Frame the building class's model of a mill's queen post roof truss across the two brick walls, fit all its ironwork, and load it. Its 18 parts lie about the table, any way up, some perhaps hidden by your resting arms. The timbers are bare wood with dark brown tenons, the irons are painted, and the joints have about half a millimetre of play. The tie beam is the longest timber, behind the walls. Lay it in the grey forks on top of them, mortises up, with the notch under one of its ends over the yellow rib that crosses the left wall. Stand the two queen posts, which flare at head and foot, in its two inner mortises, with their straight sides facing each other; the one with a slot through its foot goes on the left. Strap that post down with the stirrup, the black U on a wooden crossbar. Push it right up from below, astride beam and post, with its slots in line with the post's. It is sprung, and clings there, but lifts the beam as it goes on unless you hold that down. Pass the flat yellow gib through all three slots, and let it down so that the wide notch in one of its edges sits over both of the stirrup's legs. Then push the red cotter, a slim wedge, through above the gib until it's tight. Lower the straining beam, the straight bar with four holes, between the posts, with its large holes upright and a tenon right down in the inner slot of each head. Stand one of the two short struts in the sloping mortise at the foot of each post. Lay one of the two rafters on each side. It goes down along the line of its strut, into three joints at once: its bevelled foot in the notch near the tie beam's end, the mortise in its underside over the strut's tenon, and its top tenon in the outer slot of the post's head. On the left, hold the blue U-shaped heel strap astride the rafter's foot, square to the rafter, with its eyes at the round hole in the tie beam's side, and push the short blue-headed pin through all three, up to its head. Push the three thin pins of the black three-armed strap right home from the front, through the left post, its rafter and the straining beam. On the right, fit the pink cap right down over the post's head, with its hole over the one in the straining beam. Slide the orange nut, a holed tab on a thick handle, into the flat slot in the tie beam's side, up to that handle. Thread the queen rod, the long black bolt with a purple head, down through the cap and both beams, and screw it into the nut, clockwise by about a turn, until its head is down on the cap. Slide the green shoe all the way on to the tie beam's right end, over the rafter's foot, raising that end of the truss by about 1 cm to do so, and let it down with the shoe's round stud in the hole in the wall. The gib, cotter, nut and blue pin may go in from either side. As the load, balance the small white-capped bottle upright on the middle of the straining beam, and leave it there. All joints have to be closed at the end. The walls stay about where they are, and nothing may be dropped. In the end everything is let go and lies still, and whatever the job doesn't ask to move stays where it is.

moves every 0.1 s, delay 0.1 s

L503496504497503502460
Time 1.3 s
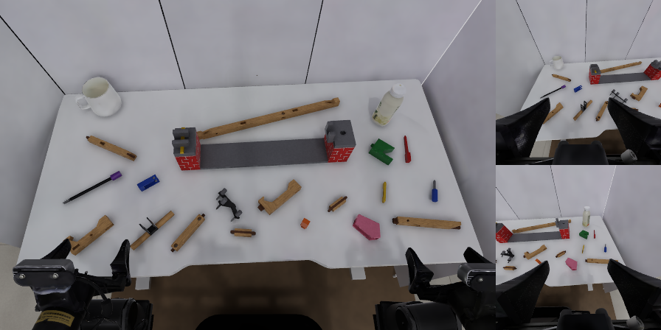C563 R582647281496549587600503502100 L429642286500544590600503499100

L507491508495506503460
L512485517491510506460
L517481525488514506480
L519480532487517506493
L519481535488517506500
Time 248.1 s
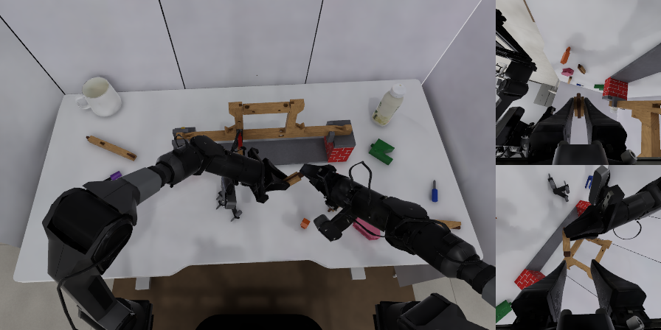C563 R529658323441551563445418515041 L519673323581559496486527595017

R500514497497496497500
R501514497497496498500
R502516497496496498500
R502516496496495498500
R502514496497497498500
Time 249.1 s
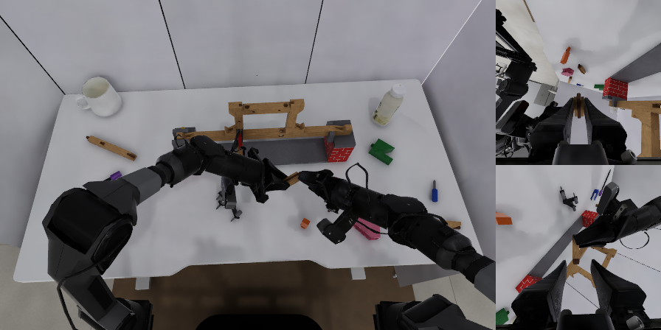C563 R529663321437555555441420513041 L519673323581559496486527595017

R501505499
R501504500
R501503499
hold
hold
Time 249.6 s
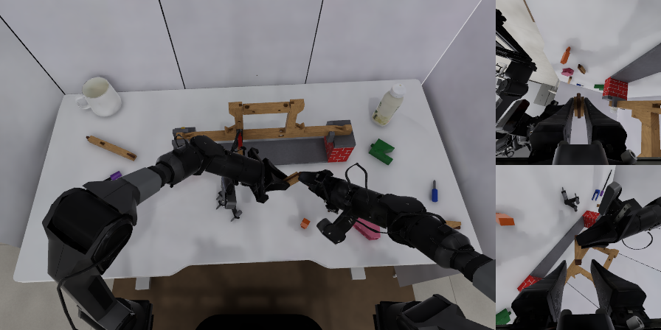C563 R529664321438556555441420514041 L519673323581559496486527595017

hold
hold
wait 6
R495503505500500500488
R491506509500500500488
R489506511500500500494
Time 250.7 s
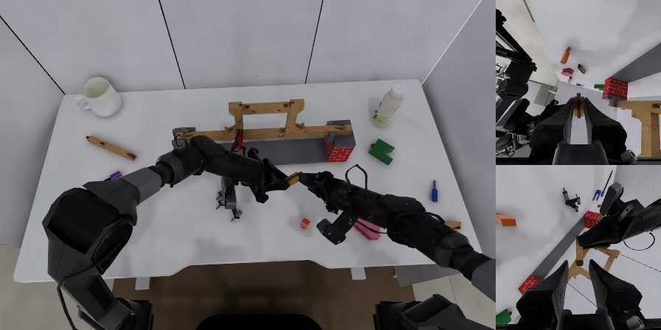C563 R529665322438557554440421514032 L519673323581559496486527595017

R489504511
R490503511
R492501508
R493501507
R493501507
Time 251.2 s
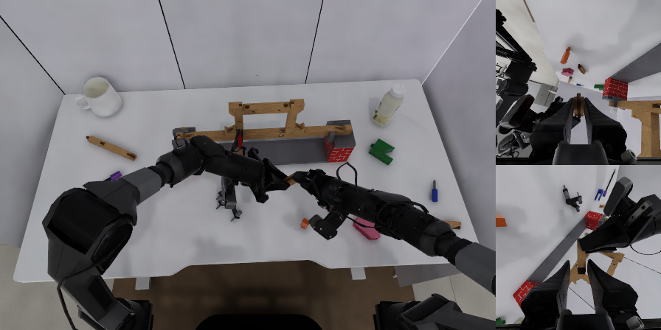C563 R525668325438557554440421514029 L519673323581559496486527595017

R493502508
R494500506
R494499506
R494500506
R496500505
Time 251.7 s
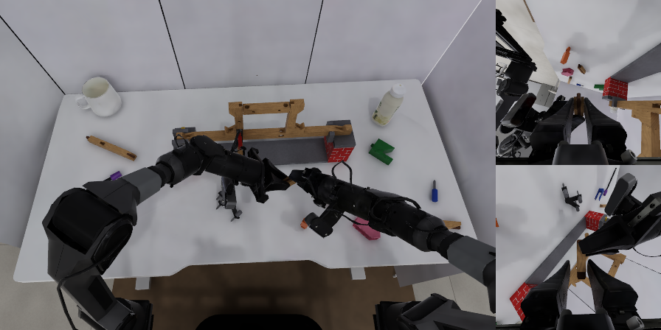C563 R524670326438557554440421514029 L519673323581559496486527595017

R497499504
R497497503
R497497502
R497497502
R498497502
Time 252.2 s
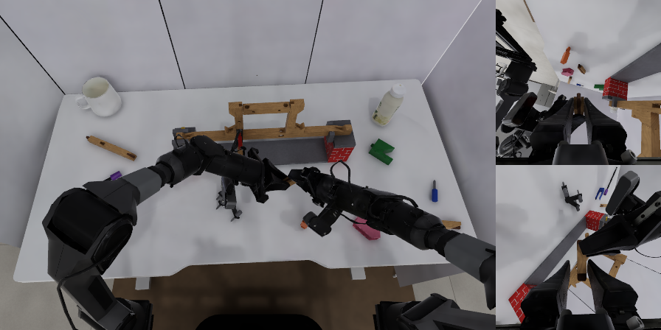C563 R523670327438557554440421514029 L519673323581559496486527595017

R499498502
hold
hold
R500500501499501500472
R500500500499500500472
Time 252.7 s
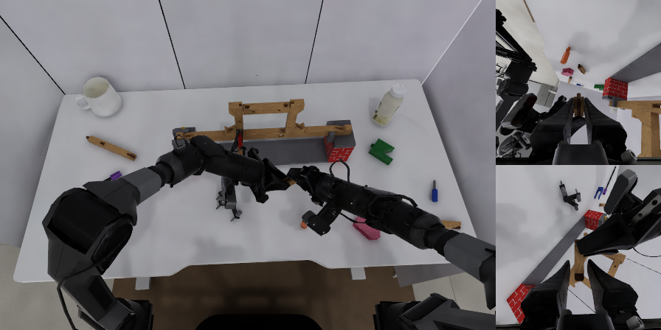C563 R523669327438556555440421514021 L519673323581559496486527595017

R500501500500500500487
R500500500500500501487
R500500500500500500487
hold
hold
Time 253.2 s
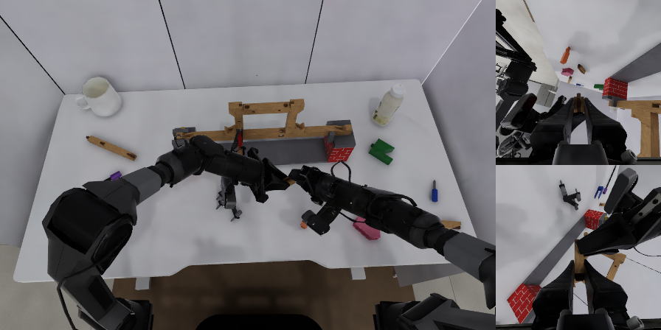C563 R523669327438557555440421514014 L519673323581559496486527595017

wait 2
L500500500500500500514
L500500499500500500513
L500500499500500500510
hold
L494496500
L487492500
L483488499
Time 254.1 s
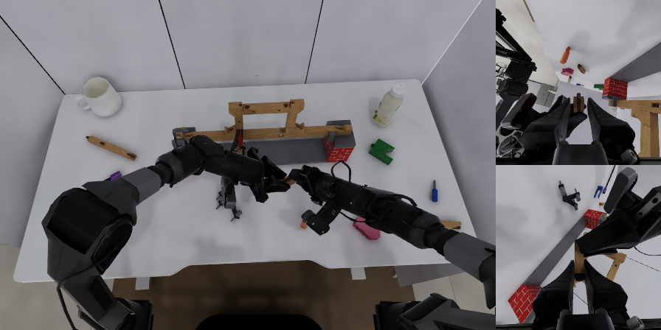C563 R523669327438557555441421515014 L518673324581559496485526595029

L480488497
L474488495505505503500
L469488493512509505500
L468490492517511507531
L470493491519513508531
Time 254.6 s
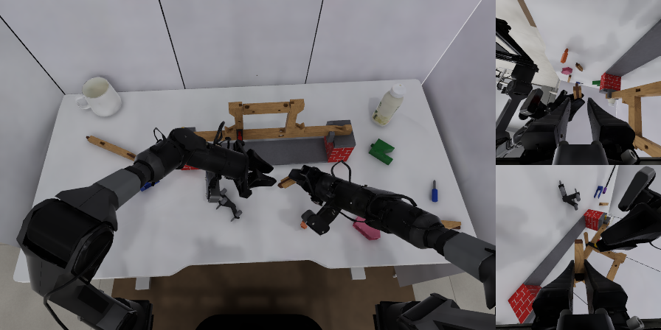C563 R523669327438557555441421515014 L509666325580560498488518598036

R502497511503500498490 L472495491519513509516
R505493522505500497490 L473497491519513509500
R509489533508501495490 L476498492518512509500
R512487538509501493490 L479500493516511508500
R512488537508502493490 L482500494514509507500
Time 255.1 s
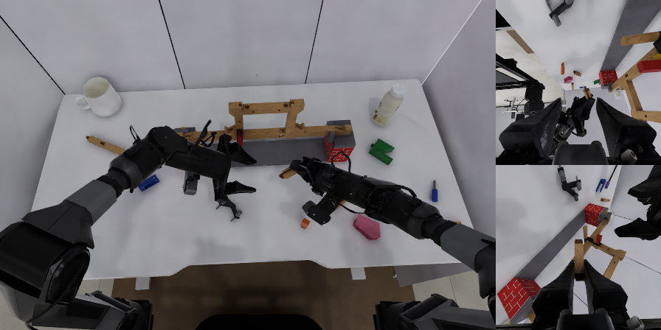C563 R524667334440556558438423510014 L499663324574567504504490599059

R515489538508502492490 L482501494513509507500
R517489539508503492490 L481500495513509508500
R518490538508503493490 L482500496513508508500
R519490538508504492490 L481501496513509508500
R521491539509504491490 L481501495513509508500
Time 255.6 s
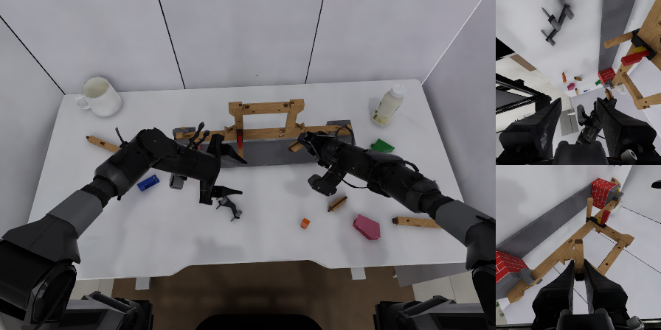C563 R530663350447554565430429501014 L492661323569572509517473595059

R521491537509504491490 L482501496513509508500
R520495536509504491490 L480501495515510510500
R519498536508504491490 L477500496517511511500
R512503526506503493490 L474500497518512512500
R506505515503503496490 L473500497518512513500
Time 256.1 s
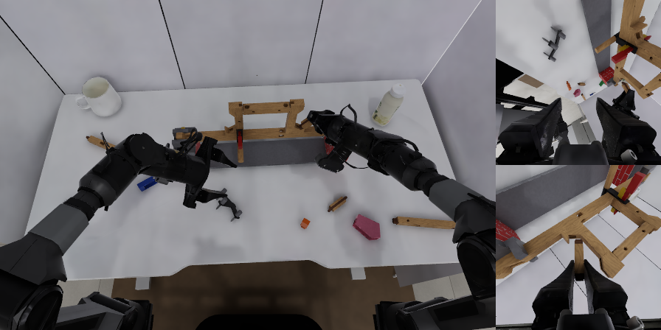C563 R536661365455552573421439495014 L485660322563577515533457584059

R503504507501503499490 L473500497518513513500
R503501504 L474500497518513514500
R502499503 L474500497518513514500
R502498502 L473500497518513515500
R502498501 L473499498518513515500
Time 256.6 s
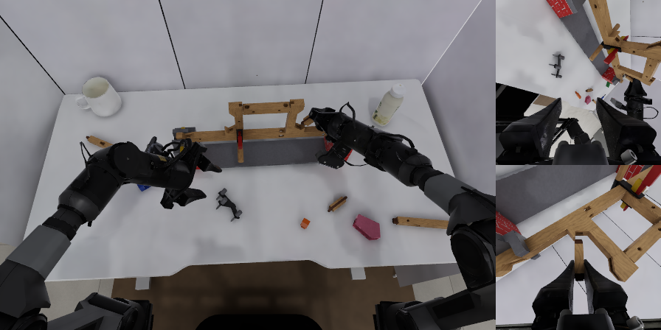C563 R538663367458552574419441496014 L475658321553581523555446564059

R501498501 L473499499518513515500
R501498501 L473498500517512516500
R501498501 L472498501517512516500
L472497501517512516500
L472497501517512517500
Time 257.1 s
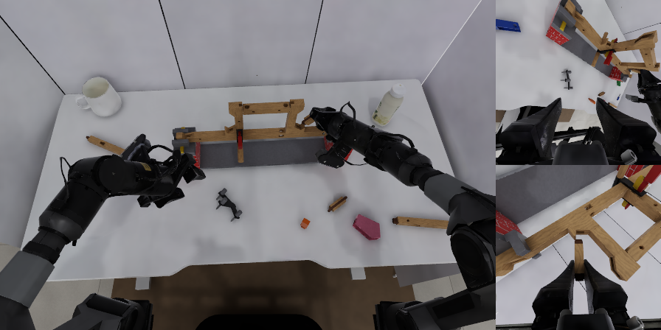C563 R538663367459552575420441497014 L466656320543584533574446540059

L473496501517512517500
L473496501517512518500
L472495501516512518500
L472495501516512519500
L473494501515512519500
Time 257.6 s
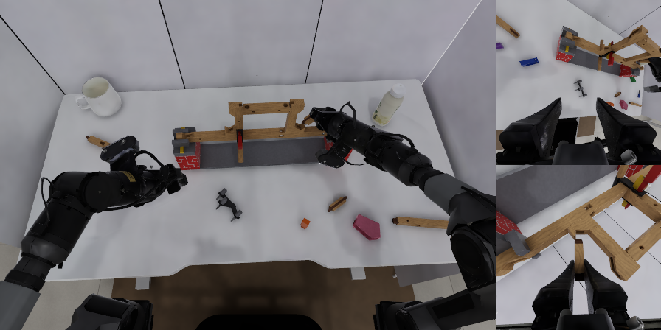C563 R538663367459552575420441497014 L456654319532584544590458514059

L473494501515512519500
L474493500514511519500
L477494500512510517500
L481495501510507514500
L483495502509506512500
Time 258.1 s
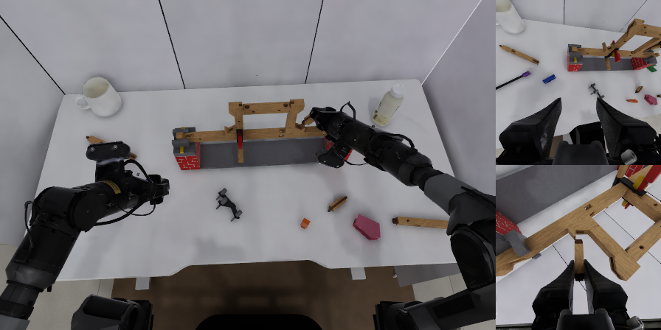C563 R538663367459552575420441497014 L448651318522582553597477495059

L486495502508505510500
L487496502507504510500
L489496502506504509500
L489496503506504509500
L489496502506504509500
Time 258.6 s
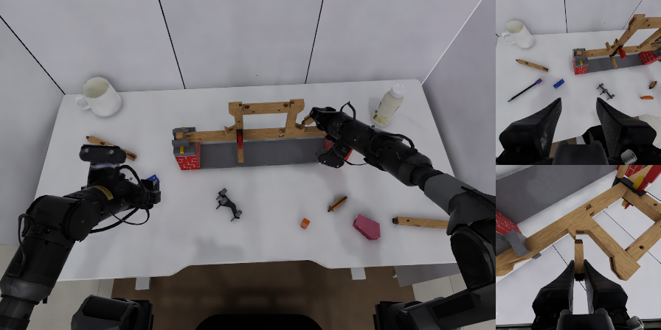C563 R538663367459552575420440497014 L443649317515580558599491486059

L491497502505503507500
L494497503504502504500
L496498504503501502500
L497498504503500502500
L498498503503500501500
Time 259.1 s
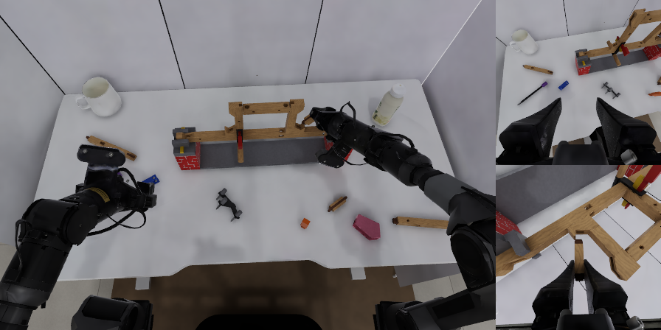C563 R538663367459552575420440497014 L441649317513579560598498482059

L499498503503500501500
L499499503
L499499502
hold
hold
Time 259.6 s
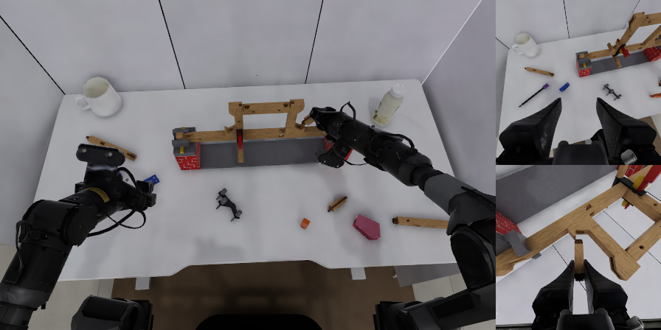C563 R538663367459552575420440497014 L440648318512578562598499482059

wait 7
R498502499
R496505498500501499490
R496506497
R496509497
R496512497
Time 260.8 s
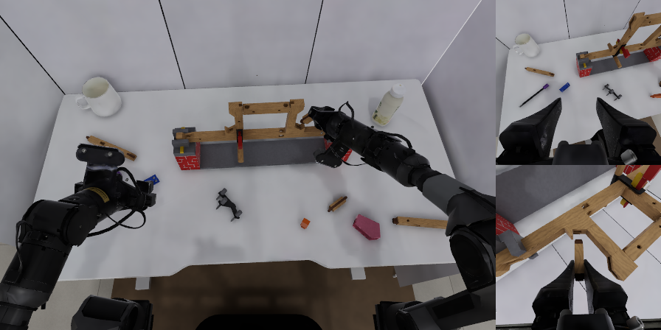C563 R537662368459551576420440497014 L440648318512578562598499482059

R496512497
R497513497
R497515497
R497516496
R497516495
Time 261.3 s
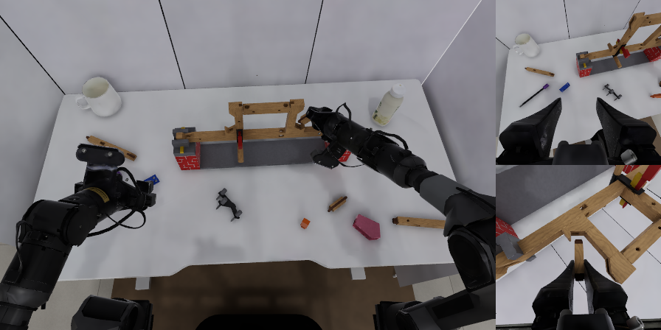C563 R536662368459550577420440497014 L440648318512578562598499482059

R497515496
R497514496
R496514498
R496514499
R496515499
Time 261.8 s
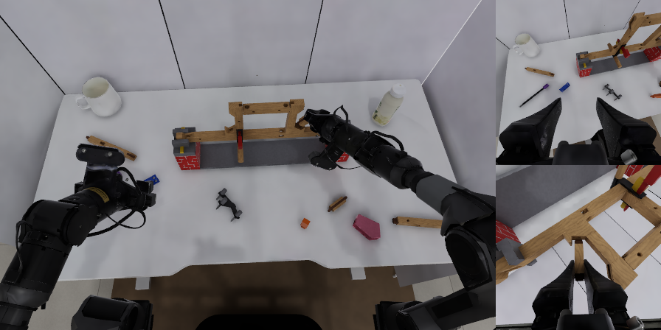C563 R535664367460551576420440498014 L440648318512578562598499482059

R497515498498498498490
R497514497498498498490
R497514497498498498490
R497514497498498498490
R497514497498498498490
R497514497497499498490
R497514497497499498490
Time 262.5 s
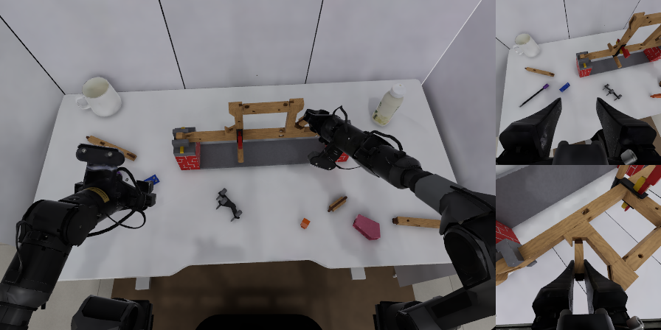C563 R535664368460550577420440497014 L440648318512578562598499482059

R497514497497499498490
R500500500500500500490
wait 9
R501500500
R503498501
R504496501
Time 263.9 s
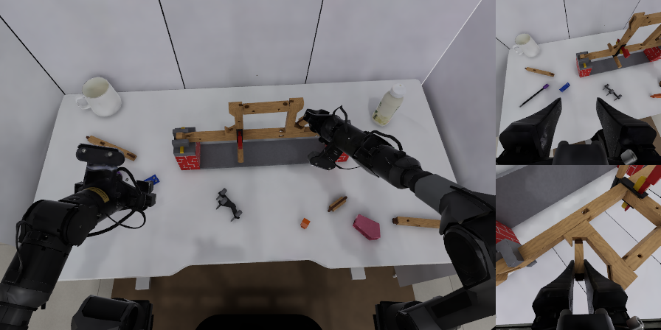C563 R535664368460550577420440497014 L440648318512578562598499482059

R505495501
R507495501499501500490
R508495501498501499490
R509494501497500499490
R509491502497500499490
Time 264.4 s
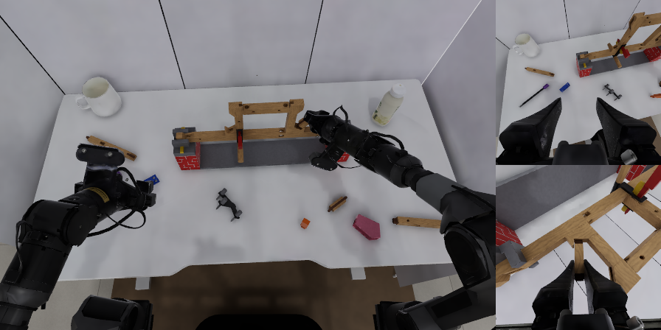C563 R535665367459553574420441498014 L440648318512578562598499482059

R507492503
R506494503
R505496503
R504497503
R504497503
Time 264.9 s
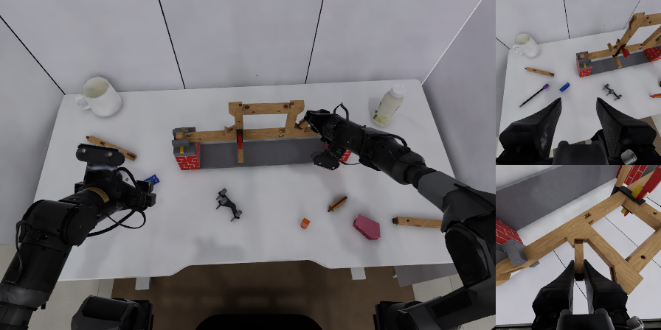C563 R535665367458555572419441498014 L440648318512578562598499482059

R505497502
R504497501
R504497501
R504497501
R504497501
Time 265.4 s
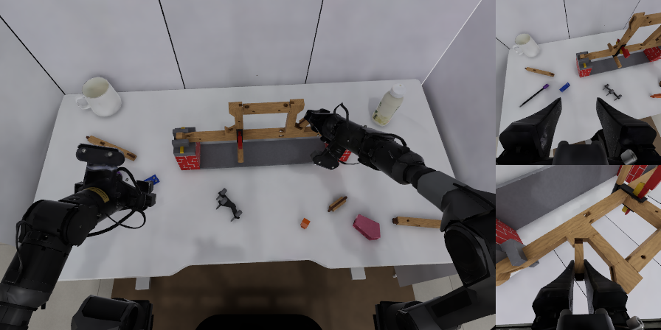C563 R535665367459555573419441498014 L440648318512578562598499482059

R504497501
R503498501
R502498500
R502498500
R501498500
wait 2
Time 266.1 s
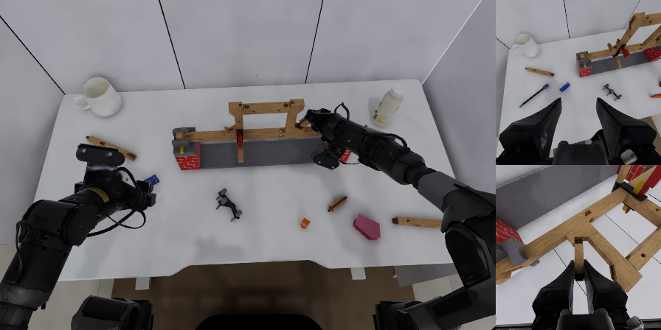C563 R536665367459555573419441499014 L440648318512578562598499482059

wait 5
R500501498501500500490
R499502497503500500490
R498504497
R497505498
R497506498
R496507497
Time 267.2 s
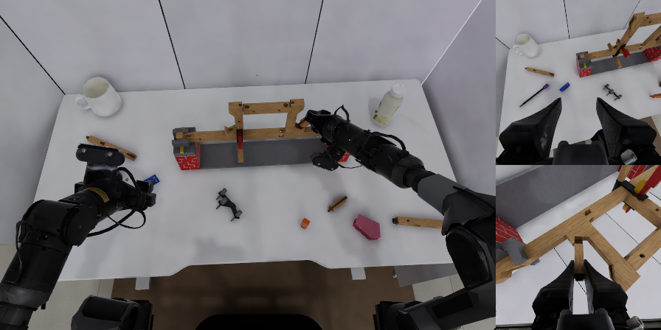C563 R536665367460552575419441498014 L440648318512578562598499482059

R495508497
R495509497
R495509499
R494510501
R494511501
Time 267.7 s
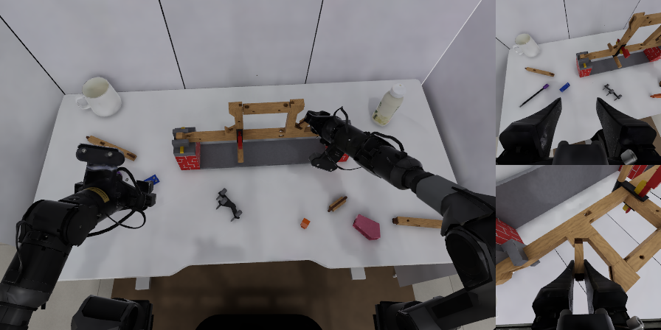C563 R536665367460552576419441498014 L440648318512578562598499482059

R495512500498498499490
R496511500
R496510500
R496509499
R497509499
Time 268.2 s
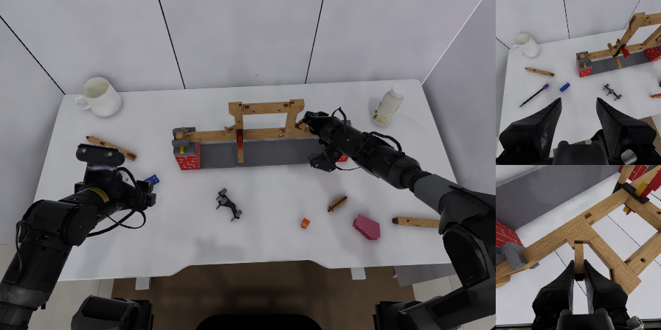C563 R535666367460552576419441498014 L440648318512578562598499482059

R497509499
R497509499
R497508499
R498507499
R499505499
R500504499
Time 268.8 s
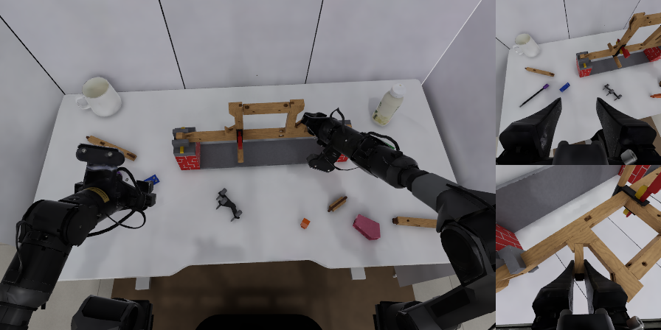C563 R534667367459552575419441497014 L440648318512578562598499482059

R500504499
R500503499
R500503499
R500503500
R500503499
R500503499
R500503499
R501500500500500500514
R502498501501500500513
R502497501501500500510
R501490503
R502488500
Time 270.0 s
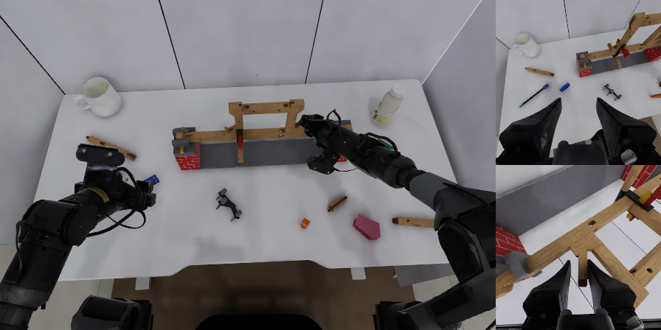C563 R534670366460555574418442498026 L440648318512578562598499482059

R504486498
R505486497
R504486498
R503486500502501502500
R503486501502501502500
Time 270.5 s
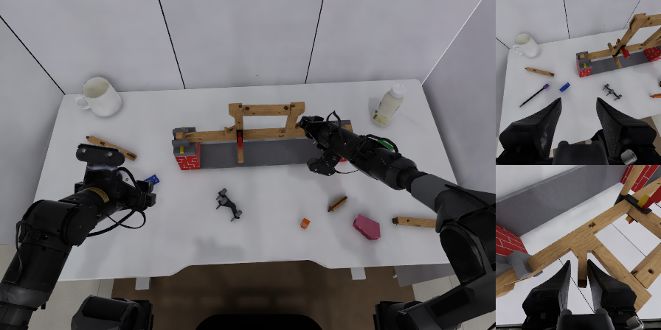C563 R534670365460555573418443497027 L440648318512578562598499482059

R503486501503501502500
R504485501503502502500
R503486502503501502500
R502488503503501502500
R500491503502501502500
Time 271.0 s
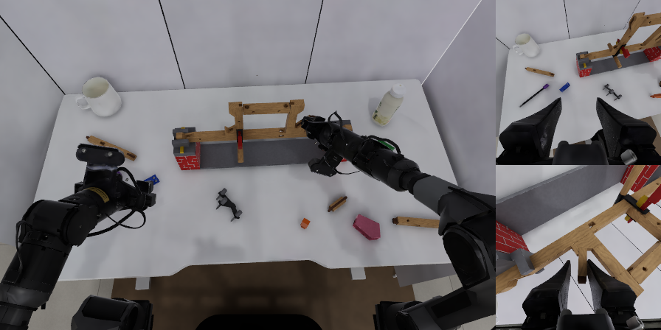C563 R535669365460555573417444497027 L440648318512578562598499482059

R499493502
R498494502
R498495502
R498496502
R498497501
